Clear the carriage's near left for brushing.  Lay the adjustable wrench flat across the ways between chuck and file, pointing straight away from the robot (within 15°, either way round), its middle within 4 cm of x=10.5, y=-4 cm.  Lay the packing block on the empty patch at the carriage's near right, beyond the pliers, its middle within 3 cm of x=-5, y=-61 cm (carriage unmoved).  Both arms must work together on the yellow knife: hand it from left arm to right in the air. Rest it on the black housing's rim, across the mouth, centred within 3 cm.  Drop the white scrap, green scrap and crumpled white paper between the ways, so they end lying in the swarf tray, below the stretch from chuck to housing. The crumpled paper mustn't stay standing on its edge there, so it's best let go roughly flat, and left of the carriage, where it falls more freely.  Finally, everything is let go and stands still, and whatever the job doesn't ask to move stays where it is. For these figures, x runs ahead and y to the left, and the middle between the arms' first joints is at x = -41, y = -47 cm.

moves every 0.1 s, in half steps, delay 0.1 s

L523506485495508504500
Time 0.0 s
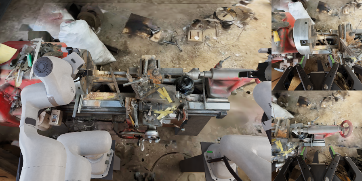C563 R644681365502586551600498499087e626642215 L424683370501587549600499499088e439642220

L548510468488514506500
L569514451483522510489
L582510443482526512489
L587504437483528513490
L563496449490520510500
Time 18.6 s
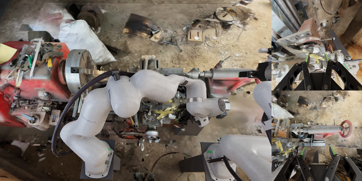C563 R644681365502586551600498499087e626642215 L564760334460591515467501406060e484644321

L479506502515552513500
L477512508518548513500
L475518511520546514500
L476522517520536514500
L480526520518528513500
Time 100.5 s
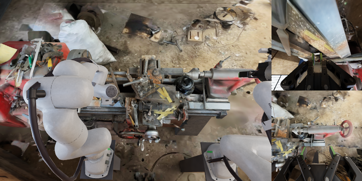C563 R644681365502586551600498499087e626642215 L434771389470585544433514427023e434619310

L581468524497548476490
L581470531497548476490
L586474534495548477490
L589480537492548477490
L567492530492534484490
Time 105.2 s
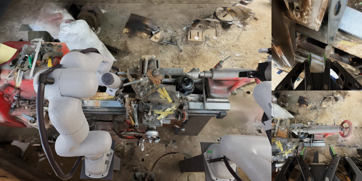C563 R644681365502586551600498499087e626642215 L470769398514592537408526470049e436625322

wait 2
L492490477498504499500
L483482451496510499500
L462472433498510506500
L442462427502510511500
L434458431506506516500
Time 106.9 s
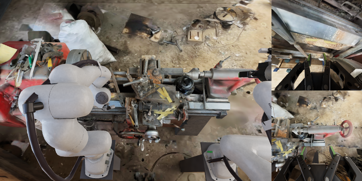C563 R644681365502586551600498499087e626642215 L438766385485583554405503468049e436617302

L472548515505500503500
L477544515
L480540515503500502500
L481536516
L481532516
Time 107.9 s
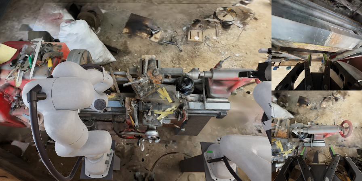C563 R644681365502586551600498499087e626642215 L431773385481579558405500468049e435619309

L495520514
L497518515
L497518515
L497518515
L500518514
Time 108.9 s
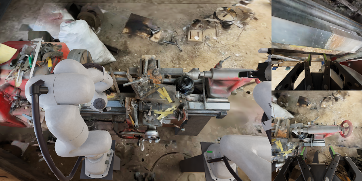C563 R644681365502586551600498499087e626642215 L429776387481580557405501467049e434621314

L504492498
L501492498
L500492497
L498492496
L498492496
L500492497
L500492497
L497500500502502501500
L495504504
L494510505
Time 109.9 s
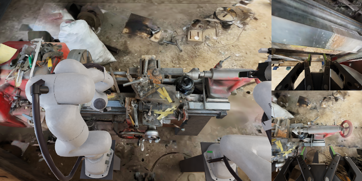C563 R644681365502586551600498499087e626642215 L430776387482580558405501468049e434621314

L493514507
L493518507
L494524505
L493526503
L494530501
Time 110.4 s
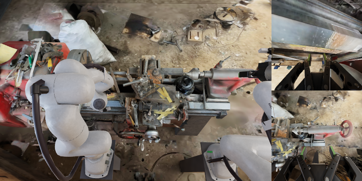C563 R644681365502586551600498499087e626642215 L430776388482579559405502469049e434621314

L494530501
L496530499
L496528502
L496526502
L496524502
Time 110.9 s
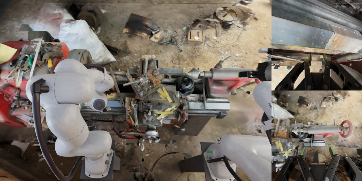C563 R644681365502586551600498499087e626642215 L429777388482579559405502469049e434621315

L496524502
L498522503
L498518503
L499510504
L500504503
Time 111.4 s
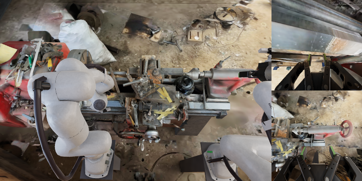C563 R644681365502586551600498499087e626642215 L429780388482579558405501468049e434622317

L502500501
hold
L504500498
L504500498
L504500498
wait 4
L498500496500500500493
L495498494500500500493
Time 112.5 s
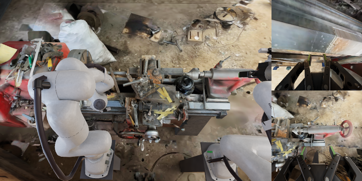C563 R644681365502586551600498499087e626642215 L429780389482579558405501468049e434623318

L492498494500500500486
L489500492499498502493
L487496491499498502486
L488496489499498502493
L488496489499498502466
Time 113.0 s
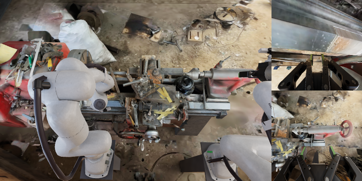C563 R644681365502586551600498499087e626642215 L429779389482579559405502469034e434623318

L490496490499498502467
L488496489499498502467
L490496490
L488496489
L490496490
L490496490
L490496490
L490496490
L493488490
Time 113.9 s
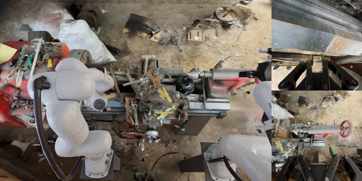C563 R644681365502586551600498499087e626642215 L429780389482579558405501468034e434622318

L497478490
L500470493
L504462498
L507464505
L509466511
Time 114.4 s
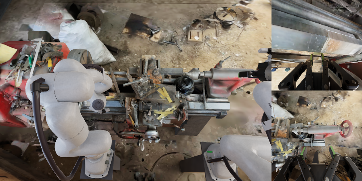C563 R644681365502586551600498499087e626642215 L427779386481580556405500468034e433622316

L508472513506502502490
L508476513
L510478514
L508478516
L508480516
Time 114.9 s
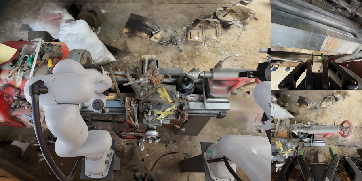C563 R644681365502586551600498499087e626642215 L427777385481580557405500468034e434621314

L509484511
L510492507
L509498501
L507502497
L504504498
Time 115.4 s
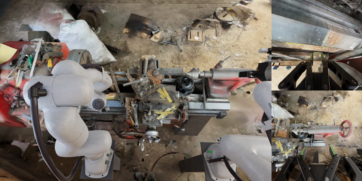C563 R644681365502586551600498499087e626642215 L428774387481579559405500468034e434620312

L501504498
hold
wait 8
L525492506496500495490
L551482512491502491490
L578472519487504488490
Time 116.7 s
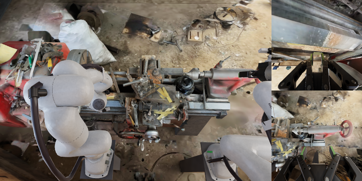C563 R644681365502586551600498499087e626642215 L429775386481580558405501468034e434620311

L592460529484506484490
L595452536486508482490
L568460529490506486490
L566464532488508482490
L570470530485506477490
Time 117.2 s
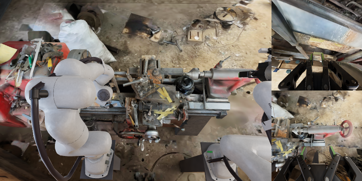C563 R644681365502586551600498499087e626642215 L444770390490586550405507468034e436619310

L574472533484506474490
L575484539486506475490
L569500537486506478490
L566516532487506481490
L557526526487506483490
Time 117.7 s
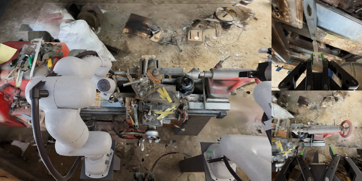C563 R644681365502586551600498499087e626642215 L458764394503590544407519469034e436619311

L547528524489504487490
L538528522490504490490
L534526522491504491490
L527522517493504493490
L523522516495504494490
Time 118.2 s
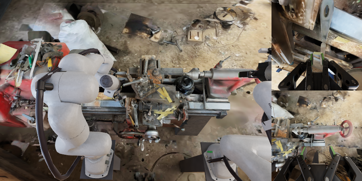C563 R644681365502586551600498499087e626642215 L466766396510591540408524469034e437622316

L523520516495504494490
L524520515495502494490
L521518515495500494490
L517518514496500495490
L513516512496502495490
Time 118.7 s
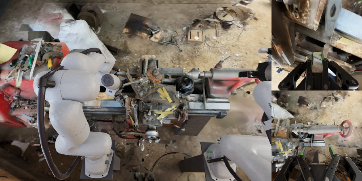C563 R644681365502586551600498499087e626642215 L468767397511591540408525469034e438623319

L510514510496502495515
L506514509496502495515
L503512510498500496515
L500512510497500498508
L501512508
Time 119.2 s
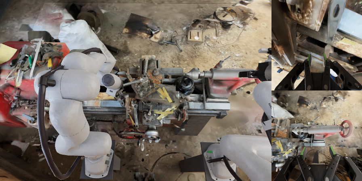C563 R644681365502586551600498499087e626642215 L470767398512591539408525469049e438624320

L501510506
L503506502
L504502501
hold
L501496498
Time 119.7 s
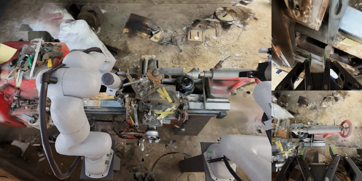C563 R644681365502586551600498499087e626642215 L470770399513592538409526469049e438625323

L498494499
L497494498
L496494499
L498494499
L498494499
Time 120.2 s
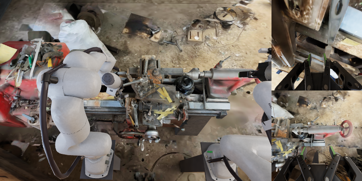C563 R644681365502586551600498499087e626642215 L470770399513592538408526469049e438625323

L500494497
L501494498
L498494499
L498494499
L498496499
L498498496
L498500496
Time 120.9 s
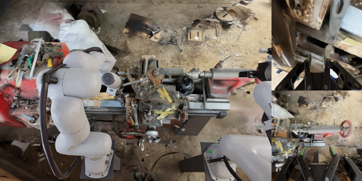C563 R644681365502586551600498499087e626642215 L470769399513592538409526469049e438625322

L497502493
L497502493
L498502496
hold
hold
hold
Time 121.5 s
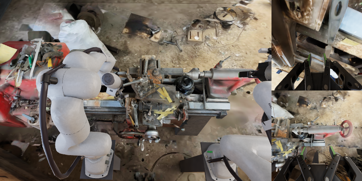C563 R644681365502586551600498499087e626642215 L470769398513592538409526469049e438624321

hold
L482486480503506502495
L467474457505510506495
L467474460505508506500
L460452435510506507494
L462434412511508508494
L491414393514506505493
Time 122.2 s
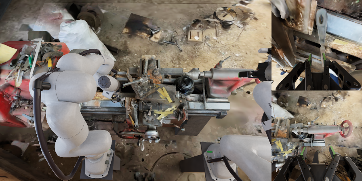C563 R644681365502586551600498499087e626642215 L466766391513592538406523476041e436621314

L518396382515502503500
L539402393514498500500
L549414407514496500500
L548430419513494499500
L533450443510492500500
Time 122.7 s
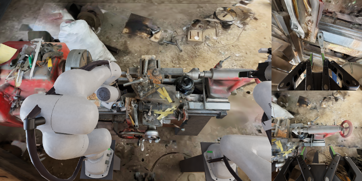C563 R644681365502586551600498499087e626642215 L471752372513589543404523481036e443615288

L533468443507494500500
L540480440506496499500
L552488431504498498500
L545488444
L551494443504500501500e538528412
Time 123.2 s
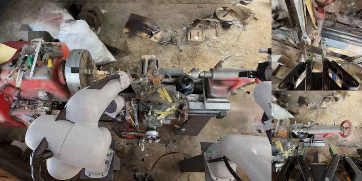C563 R644681365502586551600498499087e626642215 L478750358511588546404521482036e452617268

L555500441506502502500e540530413
L563508432506504502500
L554504445
L552506444504502501500
L552506448504502501500
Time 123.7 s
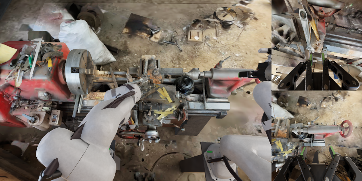C563 R644681365502586551600498499087e626642215 L484755346508588547402516486036e459621256

L553508450503504500500
L550506454504504498500e520534438
L546502464
L543498467502502497500
L543494471
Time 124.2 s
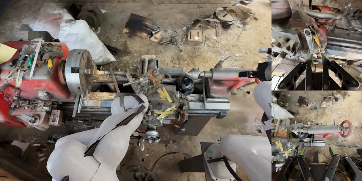C563 R644681365502586551600498499087e626642215 L489759339506587549401513489036e463626248

L543492474e505518469
L542490479e503514475
L544490480499502494500
L551488480499504494500
L552486483499506494500
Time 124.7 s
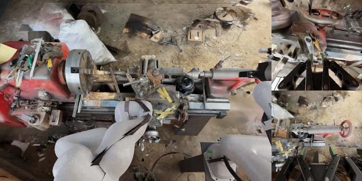C563 R644681365502586551600498499087e626642215 L489761335505587549401512489036e465629244

L549482486500504493500
L544480490500504493500
L543478491499502492500
L543478491499502492500
L543478491499502492500
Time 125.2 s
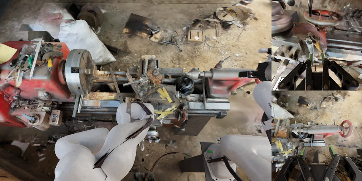C563 R644681365502586551600498499087e626642215 L490762335504587550401511490036e466630243

L543478491499502492500
L539480493500502493500
L525486496
L511492498e497498500
hold
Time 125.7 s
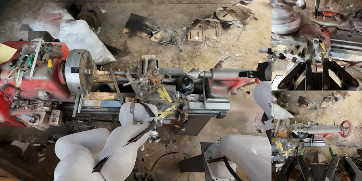C563 R644681365502586551600498499087e626642215 L496759333508587549401514491036e465630241

hold
L500504500
L500506500
L499506502
L499506502
L499504502
L499504502
L500504500
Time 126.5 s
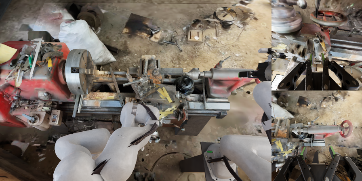C563 R644681365502586551600498499087e626642215 L496759333508586550401514491036e465631241

L502504501
L503504500
L504504498
L504502498
L504502498
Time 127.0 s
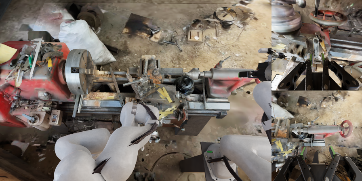C563 R644681365502586551600498499087e626642215 L495759334508586550401514491036e465630241

hold
hold
hold
hold
hold
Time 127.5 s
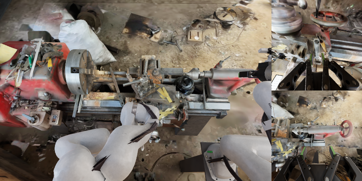C563 R644681365502586551600498499087e626642215 L496760333508587549402515491036e465629244

hold
L501508508498504499495
L502516514498506499495
L502520514497506498495
L503524507494506498500
L502526504494506498500
L500524503493504500500
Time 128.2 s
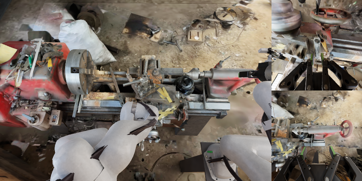C563 R644681365502586551600498499087e626642215 L497761336510586551402516493031e464626249

L499520502494504501500
L497520500496504502500
L497520500
L500520497
L498516496
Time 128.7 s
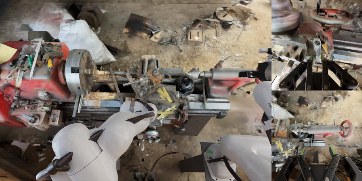C563 R644681365502586551600498499087e626642215 L497765337512586549402517492031e463622259

L498510496
L497506498
L497504498
L497504498
L497504498
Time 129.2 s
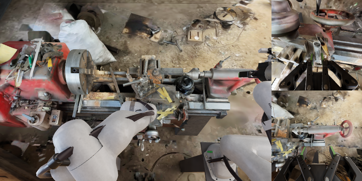C563 R644681365502586551600498499087e626642215 L497766337512587549402517493031e463621261

L497504498
hold
hold
hold
hold
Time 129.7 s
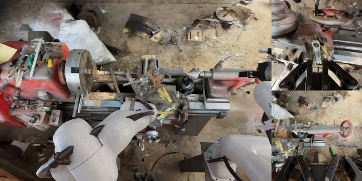C563 R644681365502586551600498499087e626642215 L497766337511587548401516495031e463621261

hold
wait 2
L498500499500498500469
L498500499500500500469
L497500500500500500471
L498500499500500500480
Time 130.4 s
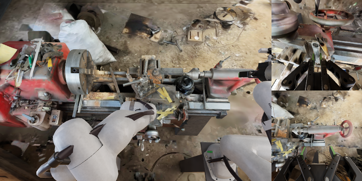C563 R644681365502586551600498499087e626642215 L497766337511587548401516494020e463621261

L498500499500500500480
L498500499500500500480
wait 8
L493480500
L486458500498502499490
L462442515493506500490
L442426533490508497490
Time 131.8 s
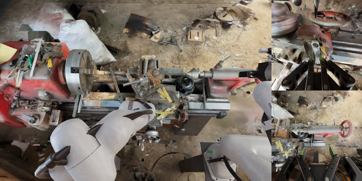C563 R644681365502586551600498499087e626642215 L495765336512588546402516494020e460620262

L429428548487510498490
L424434551485510497490
L429446545482512497490
L434460548483510496490
L438466556485510497490
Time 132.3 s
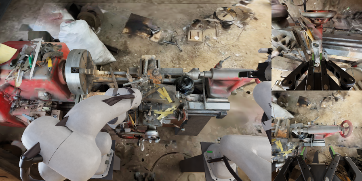C563 R644681365502586551600498499087e626642215 L480755342515592537401517497020e447616267

L441466569488510496490
L446472582494508498490
L449480592498506499490e476496571
L450486597503506500490
L457496602507502500490
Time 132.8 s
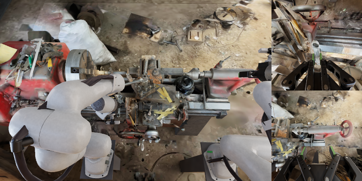C563 R644681365502586551600498499087e626642215 L467754352517594531402518499020e437614279

L458504607513498502490
L464508609515498503490
L484500584513500502490
L484500584514500505490
L481500592516500509490
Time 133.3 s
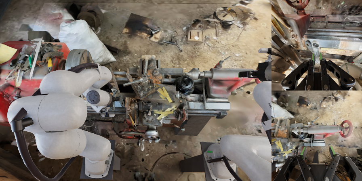C563 R644681365502586551600498499087e626642215 L457759365513593535401514499020e433615292

L474502602521500512490
L486496586516502509490
L480500586516502512490
L478502593517502514490
L466508603519500518490
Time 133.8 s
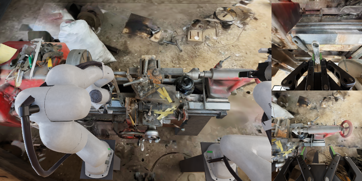C563 R644681365502586551600498499087e626642215 L450764375504591542400504500020e435616300

L456512606518500523490
L453516607519502526490
L462514598515504523490
L470512594515504520490
L477510587514504518490
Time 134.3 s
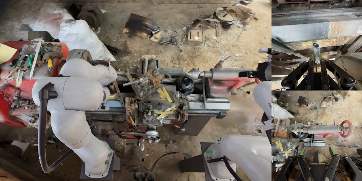C563 R644681365502586551600498499087e626642215 L439770388489586550401487500020e443620310

L484506582514504515490
L497496566511504508490
L506494561509504504490
L511492557509504501490
L511490557510504500490e490508517
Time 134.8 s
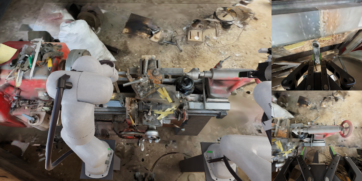C563 R644681365502586551600498499087e626642215 L432775395480582553403475501020e450624318

L510490554508504499490e484506516
L508490550508502496490
L505488548506500495490
L507488549506500495490
L505492548506502495490
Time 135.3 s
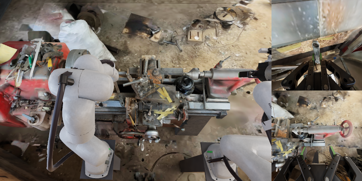C563 R644681365502586551600498499087e626642215 L431777398479581554403474501020e449625321

L507494545506502495490e480506515
L510494541505502496490e482504514
L510494537505502496490
L512494535505502496490
L513494534507502497490
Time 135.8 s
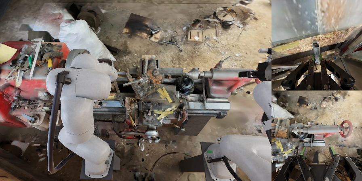C563 R644681365502586551600498499087e626642215 L431777399480582554403475501020e447626322

L513494534507502497490
L513494534507502497490
L513494534507502497490
L513494534507502497490
L513494534507502497490
L511494533504502498490
L511494533
L511494533
L511494533
L512492528
L513490524
L511486523
L512482521
L512480521
L512478521e478490489
L512478521505500496490e478490489
